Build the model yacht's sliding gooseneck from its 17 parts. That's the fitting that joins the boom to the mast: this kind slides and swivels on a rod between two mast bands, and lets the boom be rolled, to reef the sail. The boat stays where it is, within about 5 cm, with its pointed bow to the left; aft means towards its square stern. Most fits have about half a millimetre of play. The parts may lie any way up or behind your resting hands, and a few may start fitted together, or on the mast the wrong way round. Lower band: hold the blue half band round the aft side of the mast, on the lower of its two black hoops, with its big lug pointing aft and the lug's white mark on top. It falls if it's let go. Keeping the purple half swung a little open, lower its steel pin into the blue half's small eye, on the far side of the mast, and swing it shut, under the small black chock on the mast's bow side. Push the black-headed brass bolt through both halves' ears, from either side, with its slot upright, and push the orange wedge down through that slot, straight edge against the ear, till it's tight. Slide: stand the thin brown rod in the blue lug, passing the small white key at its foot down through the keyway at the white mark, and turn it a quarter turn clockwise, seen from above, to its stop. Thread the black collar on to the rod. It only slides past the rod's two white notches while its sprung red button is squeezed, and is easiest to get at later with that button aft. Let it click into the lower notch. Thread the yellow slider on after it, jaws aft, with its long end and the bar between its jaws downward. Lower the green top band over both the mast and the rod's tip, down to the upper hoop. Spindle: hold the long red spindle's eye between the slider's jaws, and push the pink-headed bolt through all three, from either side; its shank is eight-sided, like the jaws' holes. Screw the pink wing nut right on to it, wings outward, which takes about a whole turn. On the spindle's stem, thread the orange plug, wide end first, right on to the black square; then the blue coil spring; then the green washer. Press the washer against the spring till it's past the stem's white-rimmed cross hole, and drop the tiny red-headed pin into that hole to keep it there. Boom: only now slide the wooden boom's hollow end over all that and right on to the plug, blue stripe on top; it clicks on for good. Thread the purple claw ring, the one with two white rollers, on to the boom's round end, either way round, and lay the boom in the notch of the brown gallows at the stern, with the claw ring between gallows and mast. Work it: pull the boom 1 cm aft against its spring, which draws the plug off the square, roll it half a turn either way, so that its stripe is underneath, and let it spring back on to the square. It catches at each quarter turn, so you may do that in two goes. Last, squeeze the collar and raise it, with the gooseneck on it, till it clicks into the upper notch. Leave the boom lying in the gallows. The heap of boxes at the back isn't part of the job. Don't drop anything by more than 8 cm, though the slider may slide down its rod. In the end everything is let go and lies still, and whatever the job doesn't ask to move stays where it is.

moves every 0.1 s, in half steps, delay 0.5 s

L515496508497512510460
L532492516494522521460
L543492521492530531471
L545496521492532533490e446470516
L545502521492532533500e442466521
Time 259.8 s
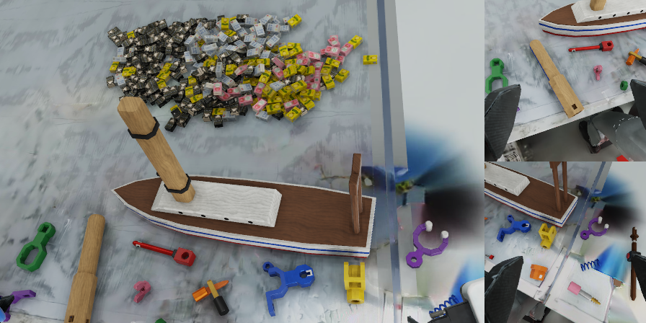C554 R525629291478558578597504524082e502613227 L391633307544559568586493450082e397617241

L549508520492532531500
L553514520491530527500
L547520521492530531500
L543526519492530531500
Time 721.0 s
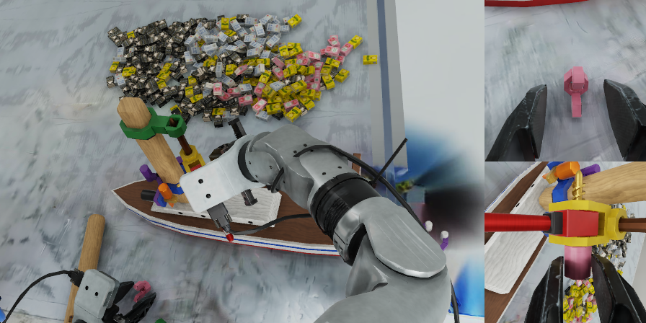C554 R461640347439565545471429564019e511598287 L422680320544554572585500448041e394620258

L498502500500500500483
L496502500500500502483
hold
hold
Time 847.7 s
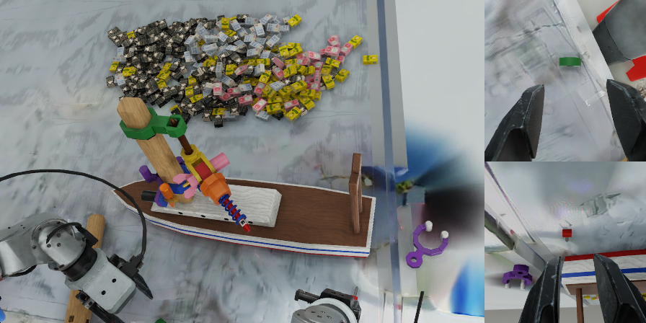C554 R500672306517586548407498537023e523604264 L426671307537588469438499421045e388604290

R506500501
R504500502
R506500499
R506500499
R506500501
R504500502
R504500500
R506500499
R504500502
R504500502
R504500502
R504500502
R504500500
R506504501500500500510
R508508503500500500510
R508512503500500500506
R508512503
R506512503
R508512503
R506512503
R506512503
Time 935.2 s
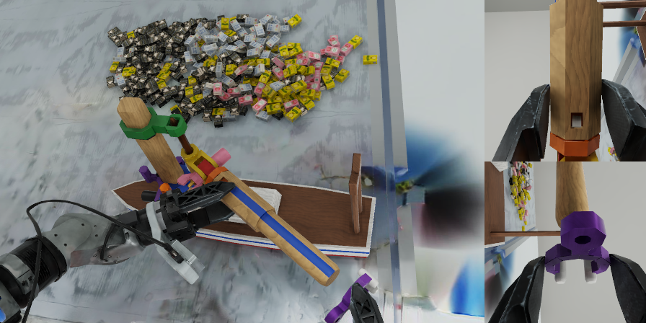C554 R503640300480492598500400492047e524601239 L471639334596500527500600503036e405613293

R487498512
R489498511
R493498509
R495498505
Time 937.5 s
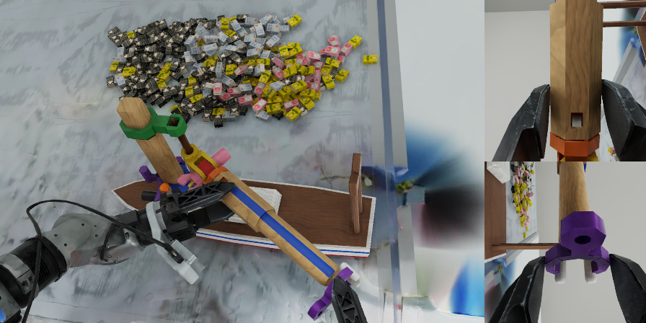C554 R498640303478493597500400493047e523603240 L471639334596499527500600503036e405613293

R491498509
R491498509
R489498509
R491498509
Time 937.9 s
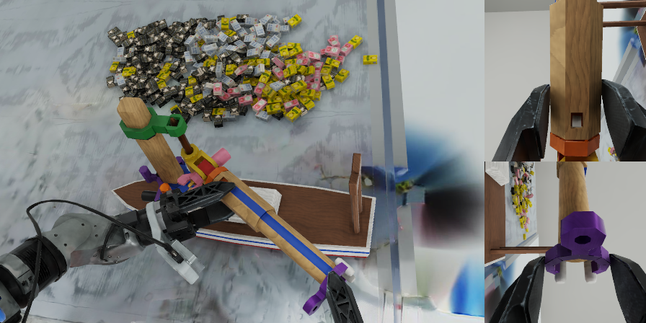C554 R497640304478494597500400493047e523603241 L471639334596499527500600503036e405613293

R491498509
R491498509
R489498511
R491498509
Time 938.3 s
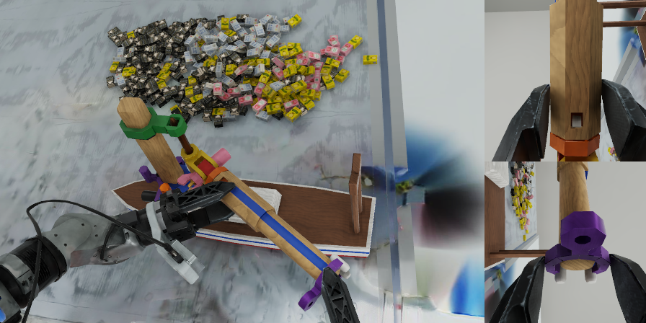C554 R496640306478494597500400493047e523604241 L471639334596499527500600503036e405613293

R489498509
R489498509
R489498511
R491498509
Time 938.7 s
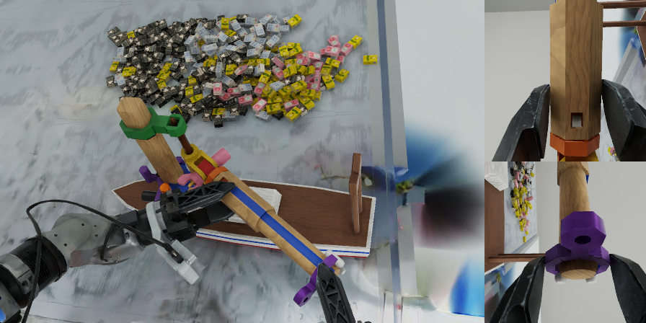C554 R495640307478494597500400494047e522605242 L471639334596499527500600503036e405613293

R491498509
R489498511
R489498511
R489498509
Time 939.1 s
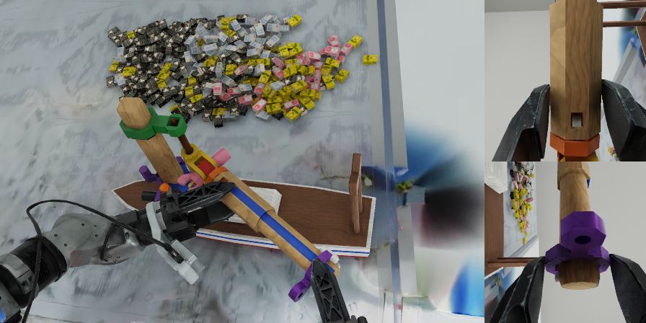C554 R493640308478494597500400494047e522606243 L471639334596499527500600504036e405613293

R491498509
R489498511
R489496511
R489498509
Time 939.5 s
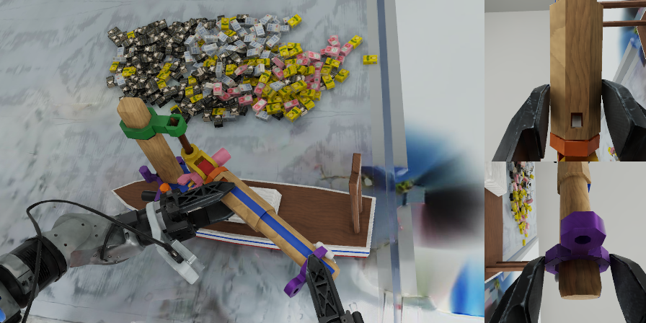C554 R492640310478494597500400493047e521607244 L471639334596499527500600504036e405613293

R489498509
R489496511
R489498511
R489498509
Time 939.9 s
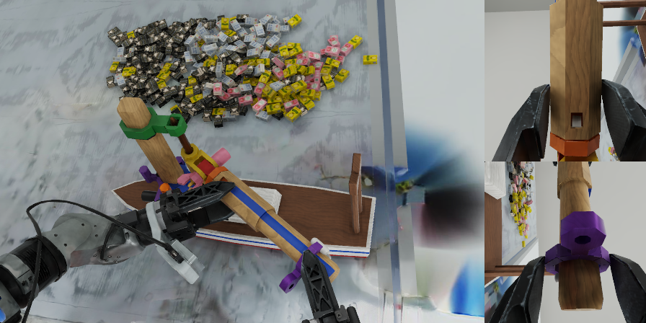C554 R491640311478494597500400493047e520608244 L471639335596499527500600504036e405613293

R489498509
R491498509
R489498511
R489498511
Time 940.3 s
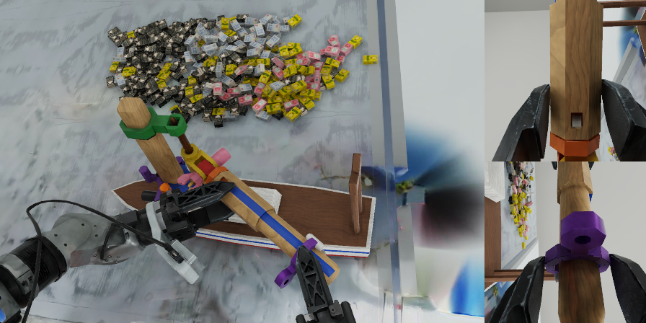C554 R489640313478494597500400494047e520608245 L471639335596499527499600504036e405613293

R489498511
R491498509
R491498511
R491498511
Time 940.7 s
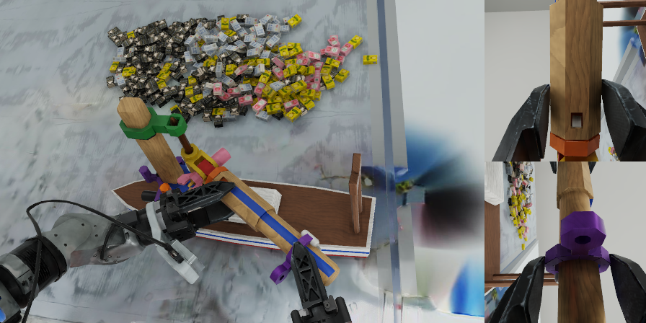C554 R488640314478494597500400494047e519609246 L471639335596499527499600504036e405613293

R493498509
R496498504
hold
hold
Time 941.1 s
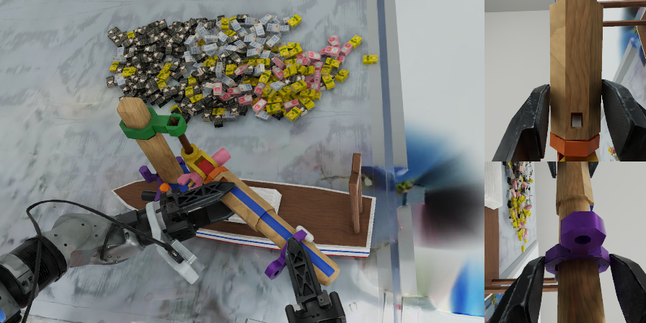C554 R487640315478494597500400494047e518610247 L471639335596499527499600504036e405613293

hold
hold
hold
hold
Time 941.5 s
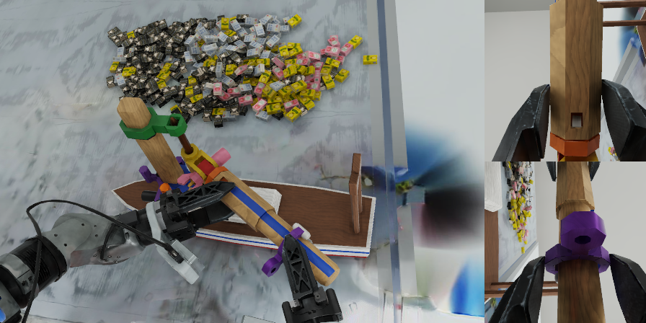C554 R486640316478494597500400493047e518610248 L471639335596499527500600504036e405613293

hold
hold
R500500500500500500519
R500500500500500500519
R500500500500500500517
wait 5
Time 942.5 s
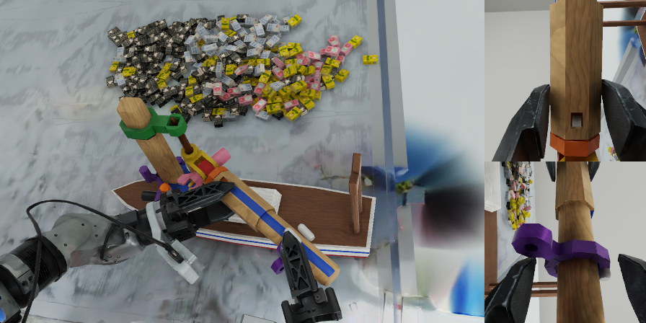C554 R486640317478493597500400493063e518610248 L471639334596499527500600504036e405613293

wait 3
R503500488
R505500475
R506500467
R504500467
R503500473
R502500482
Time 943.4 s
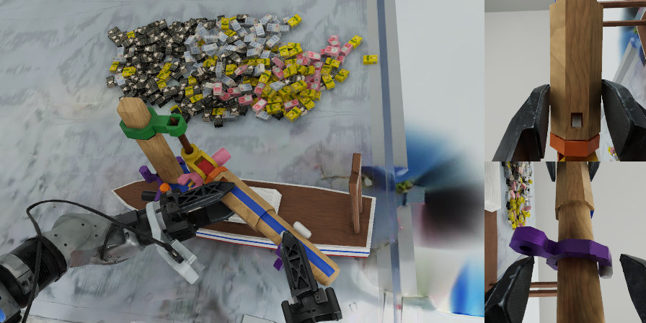C554 R486640316478493597500400493065e518610247 L471639334596499527500600504036e405613293

R502500486
R502502486
R502502484
R502502484
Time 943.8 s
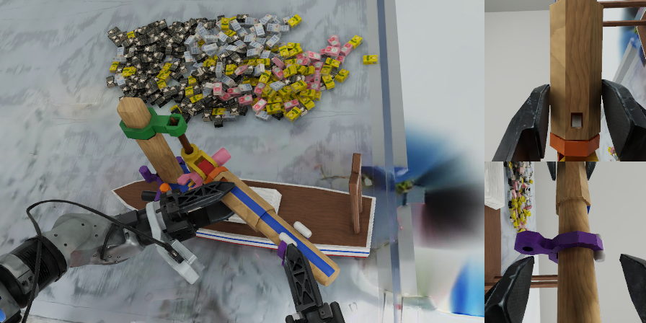C554 R487640312478493597500400493065e519609245 L471639334596499527500600504036e405613293

R502502484
R502502484
R502502486
R501502490
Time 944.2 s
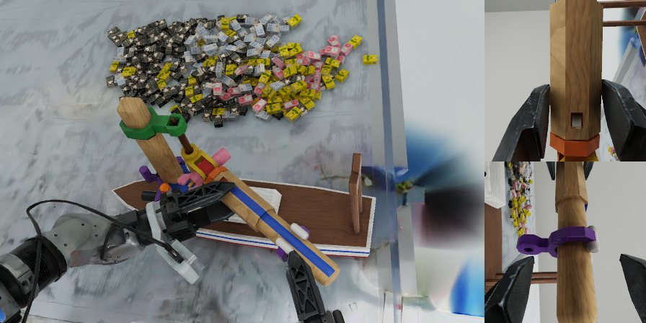C554 R487640310478493597500400493065e519609244 L471639334596499527500600504036e405613293

R499502494
R499502494
R499502494
R499502494
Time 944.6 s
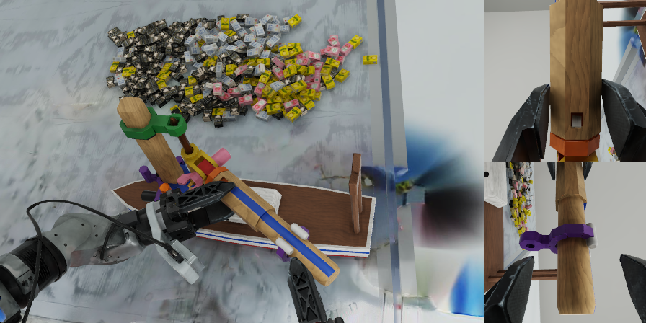C554 R487640308478493597500400493065e519608243 L471639334596499527500600504036e405613293

R499502494
R499502494
hold
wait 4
L505494505495490495490
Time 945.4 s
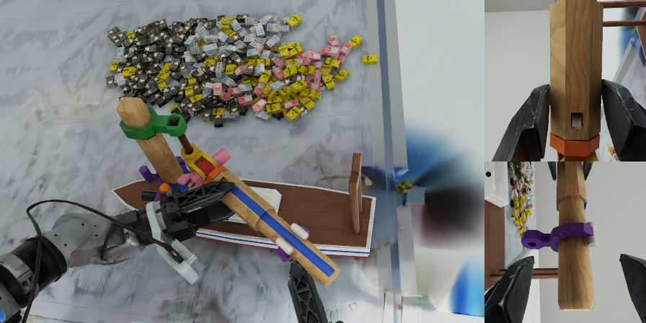C554 R487640307478493597500400493065e519608242 L471639334596499527500600504036e405613292

L507490511491482489490
L510486519486474484490
L513486523486474484490
L511486525488472483490
L509488523488470485490
L507490525490468487490
L507490527492468487490
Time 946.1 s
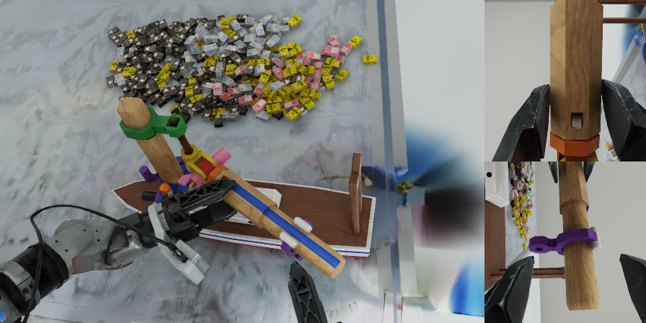C554 R487640307478493597500400493065e519608242 L471638335594497533503600500036e405615291

L505494526495470491490
L505496522497472494490
L502498520498476498490
L500500514500484500490
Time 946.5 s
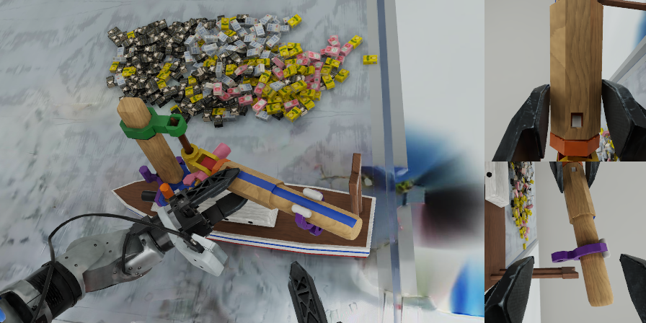C554 R487640307478493597500400493065e519608242 L474636339587491548514599494036e407618286

L499500510500488502490
L501502508500488502490
L501502512500484504490
L501502512502484504490
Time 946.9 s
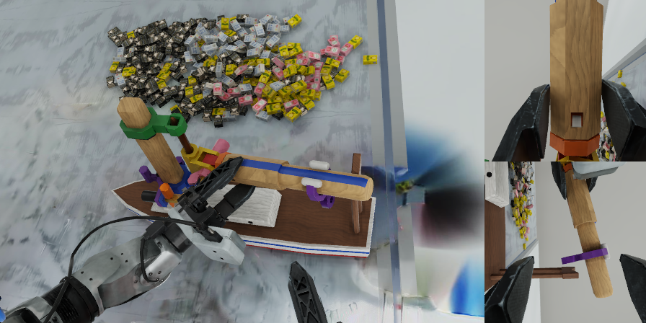C554 R487640307478493597500400493065e519608242 L475635342577488562521598493036e411621282

L499502510502486504490
L498502504502492502490
hold
hold
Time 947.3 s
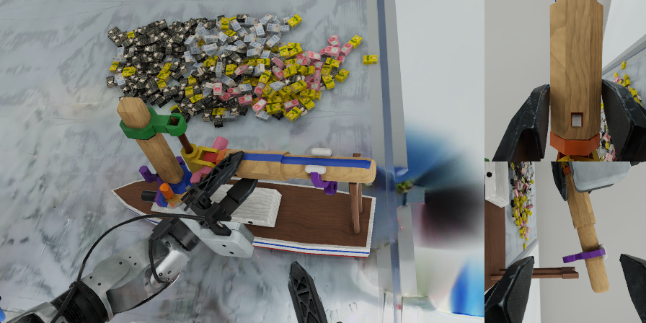C554 R487640307478493597500400493065e519608242 L476635344572488568522597494036e413622281

L500504500
L500504500
L500504500
hold
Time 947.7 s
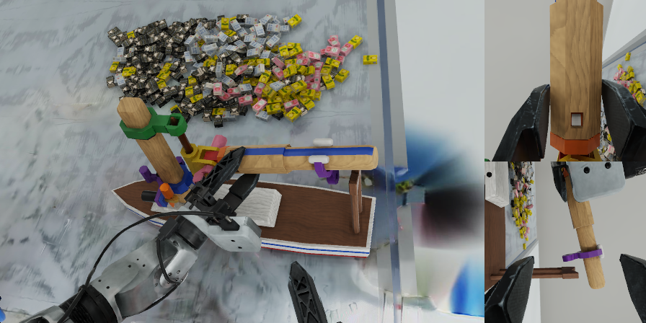C554 R487640307478493597500400493065e519608242 L476635346567488573522597496036e415622280

hold
hold
hold
hold
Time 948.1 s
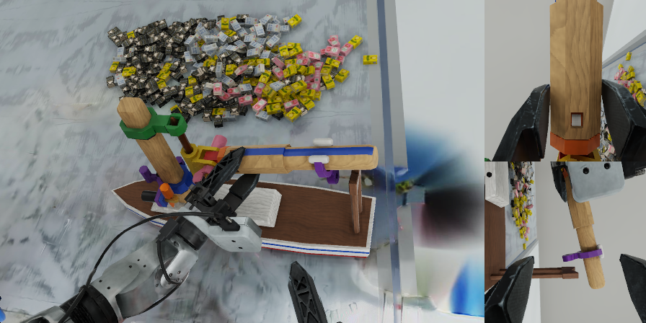C554 R487640307478493597500400493065e519608242 L476635346567487573522597497036e416622280

L502504500501498508490
L506506499501496512490
L506504499501496510490
L506506497504498514490
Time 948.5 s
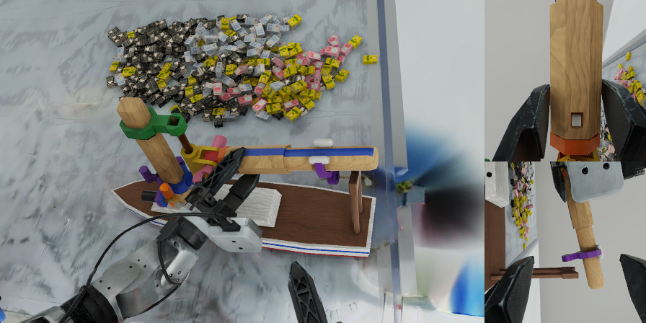C554 R487640307478493597500400493065e519608242 L476635346567487573522598497036e416622280

L508508497504500518490
L507506495504502514490
L507502495503502506490
L505500495
L505502495
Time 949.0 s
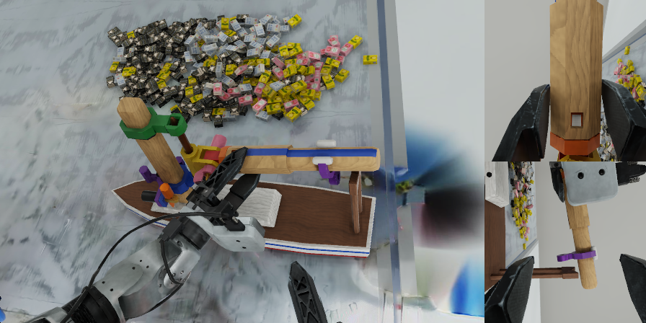C554 R487640307478493597500400493065e519608242 L476636346566491575516599498036e416622280

L505502495
L505502495
L505502495
L505502495
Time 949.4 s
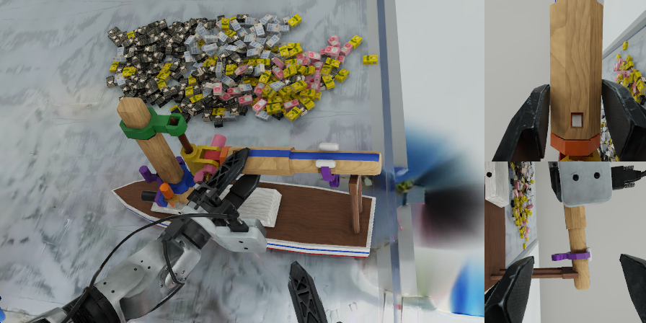C554 R487640307478493597500400493065e519608242 L476636347566493575511599500036e416622280

L505502495
L505502495
L504502496
L504502496
L504504496
L504504496
L504504496
L504504496
L504504496
L504504496
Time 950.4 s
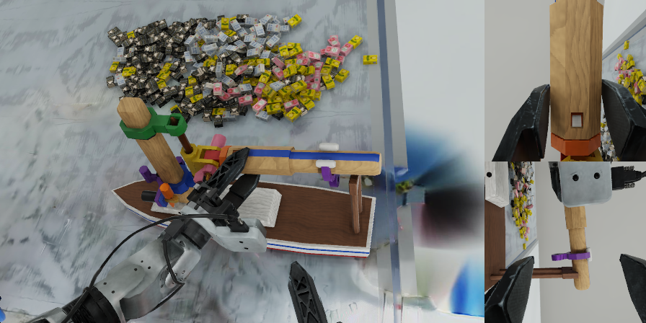C554 R487640307478493597500400493065e519608242 L476636347566492575510599501036e416622280

L504504496
L504504498
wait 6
L500500500498500502518
L500500500498500502518
L500496500500500500516
L500484500505500493500
L500484502505500493500
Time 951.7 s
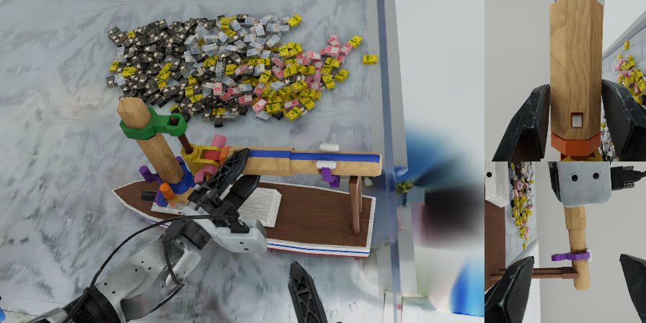C554 R487640307478493597500400493065e519608242 L477636346566492575510599501036e416623280

L498484502505500493500
L498486502504500496500
L498484502505500493500
L498484502505498493500
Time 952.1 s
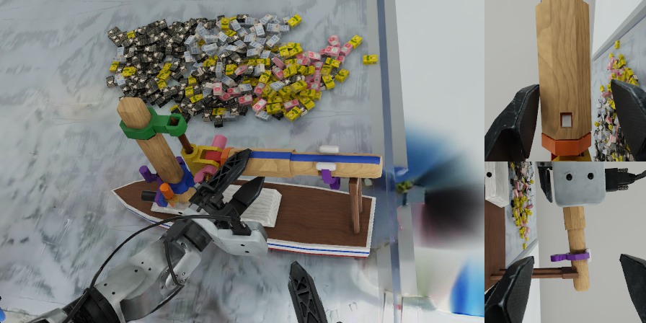C554 R487640307478493597500400493065e519608242 L477639346566497575507600498052e416623280

L500482502505500493500
L500484502503498494500
L500486502504500496500
L500484502504498496500
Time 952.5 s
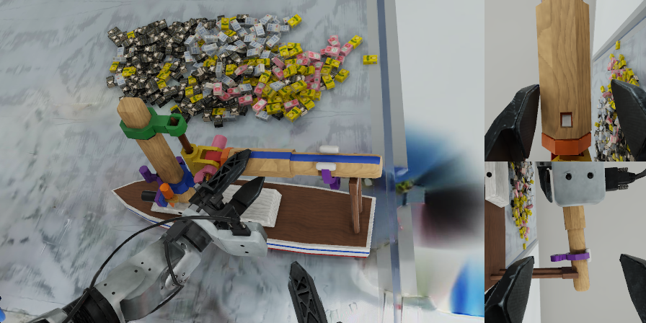C554 R487640307478493597500400493065e519608242 L477639346567497575507600498053e416623280

L498484502503500494500
L498482502505500493500
L500484502505500493500
L500484502505498493500
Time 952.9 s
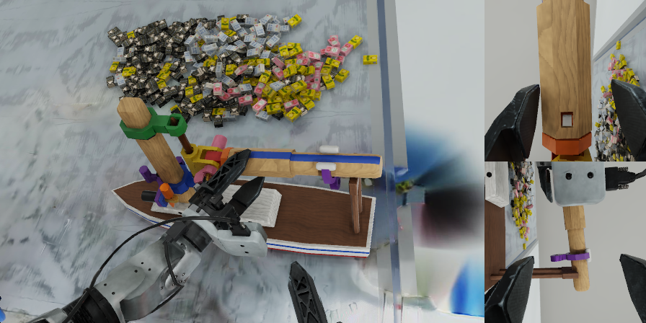C554 R487640307478493597500400493065e519608242 L477639346567497575507600498053e416623280

L498484502503498494500
L498482504503498494500
L498484502503500494500
L498484502505498493500
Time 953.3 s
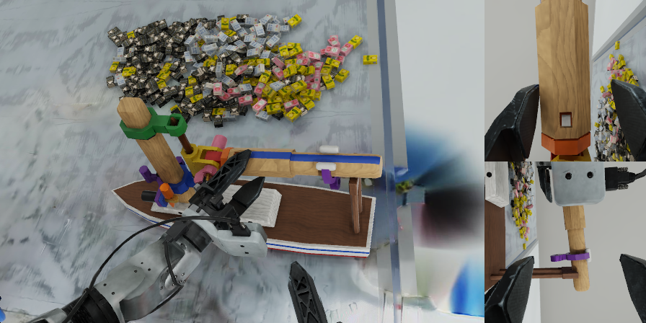C554 R487640307478493597500400493065e519608242 L477639346567497574507600498053e416623280

L498484502505498493500
L498484502505498493500
L498486502504500496500
L498486502504500496500
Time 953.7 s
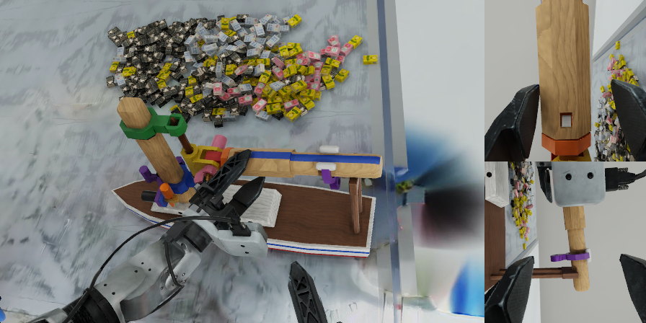C554 R487640307478493597500400493065e519608242 L477639346567497574507600498053e416623280

L500486502503500494500
L500484502503500494500
L500484502503498494500
L500482502505498493500
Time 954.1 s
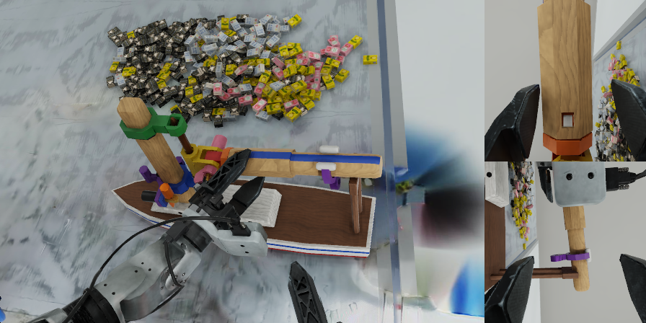C554 R487640307478493597500400493065e519608242 L477639346567496575507600499053e416623280

L498482504505498493500
L500482502505500493500
L500484502503500494500
L500484502503500494500e485490524
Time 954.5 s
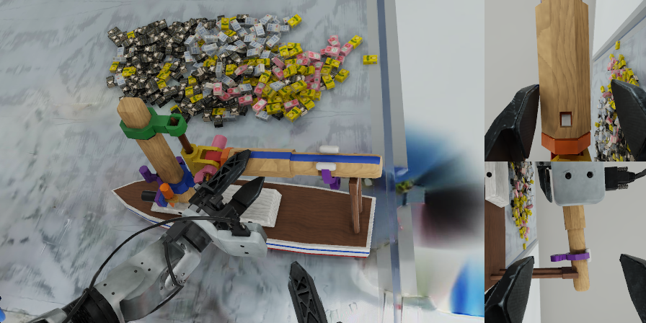C554 R487640307478493597500400493065e519608242 L477639346567497574507600498053e416623280

L498484502503498494500e473476547
L500486500503498494500e471464564
L502492496499498492500e485458564
L499502494497498492500e497454563
L495504495495496495500e501464544
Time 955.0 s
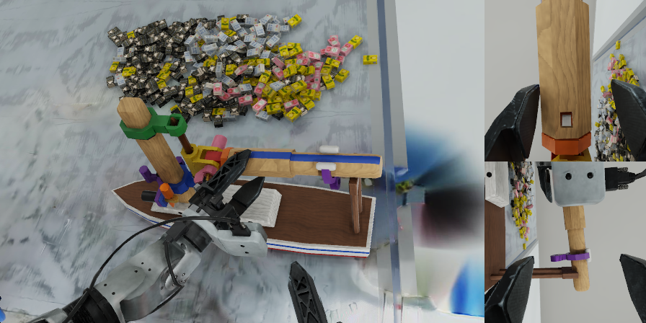C554 R487640307478493597500400493065e519608242 L477639346567497574506600499053e415622281

L492506497496496496500
L492500501498496496500
L495488507503496494500
L497482508505496493500
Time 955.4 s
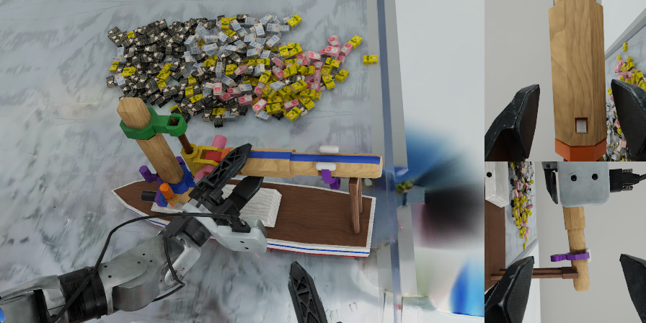C554 R487640307478493597500400493065e519608242 L477636347568494573507600502053e412616290

L495482511505496493500
L495484511504496496500
L495484511503496494500
L495484511503496494500
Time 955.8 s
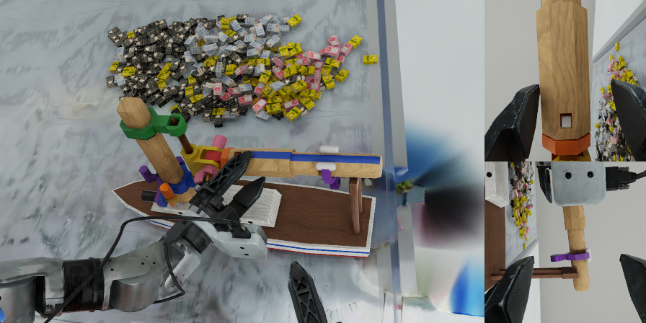C554 R487640307478493597500400493065e519608242 L477639345567497574506600498053e412613295

L497484508503496494500
L497484508503496494500
L495482511505496493500
L495484509505496493500
L495484511503496494500
L497484508504498496500
L497484508504498496500
L497484508503498494500
L497482508503498494500
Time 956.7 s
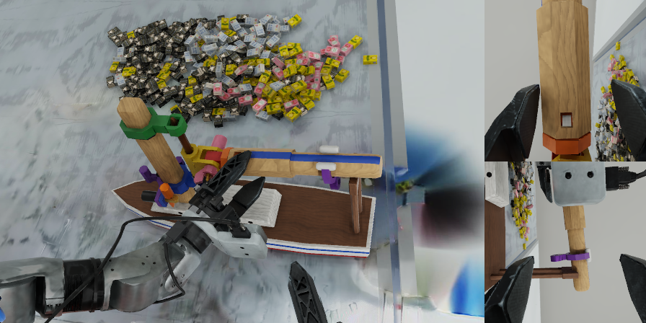C554 R487640307478493597500400493065e519608242 L477639345567496574506600499053e412613295

L497482508503496494500
L497482510505496493500
L497482510505496493500
L497482510505496493500
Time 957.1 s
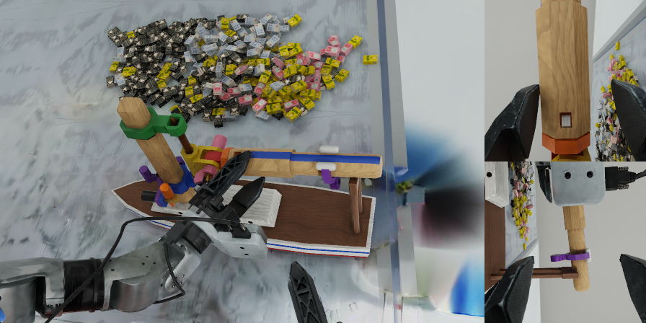C554 R487640307478493597500400493065e519608242 L477639345567497574506600499053e412613295

L495482509503496494500
L495482511503496494500
L497482508503498494500
L495484511503496494500
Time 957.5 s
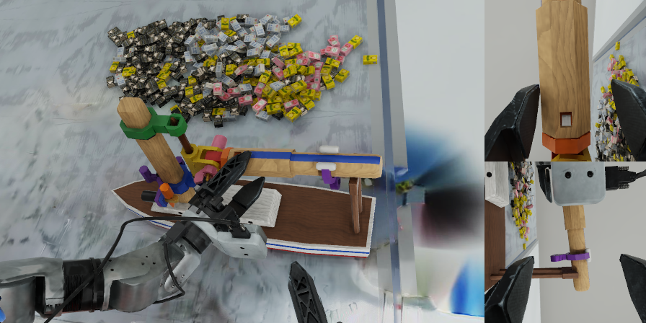C554 R487640307478493597500400493065e519608242 L477639345567497574506600499053e412613295

L497484508503496494500
R501500506500502500486 L481486492504496496500
R503500510500502498486 L465486476504496496500
R504500514502502498491 L457484461503498494500
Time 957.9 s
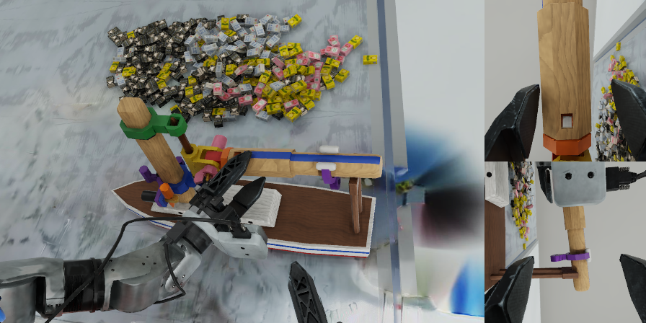C554 R487640307478493597500400493065e519608242 L477639345567496574507600499053e412613295

R504498518 L459484457505498491500
R504498520504502498500 L466464472496494480500
R504500520 L475448489485488472500
R505500522502504498500 L476444503475484463500
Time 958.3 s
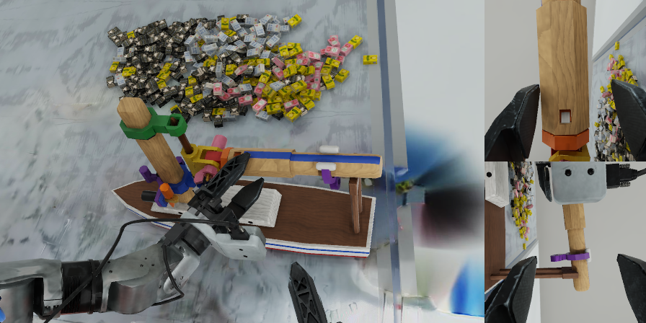C554 R487640307478493597500400493057e519608242 L475639344567497574506600498053e411613294

R507500521502504496500 L477450507473482461500
R507500523504504496500 L477458507473482461500
R509500525504504496500 L479462507475480461500
R507500527504504496500 L479472507475480461500
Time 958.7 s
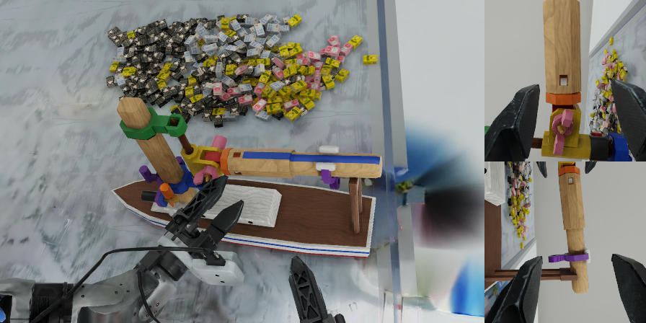C554 R488640309478492597499400492052e519609244 L468639337566498575509599495053e403613291

R507498529504504498500 L477476509477478460500
R508496531504506498500 L479482511477478460500
R510496531504506496500 L479486511477478458500
R510496531504506496500 L479492511477478458500
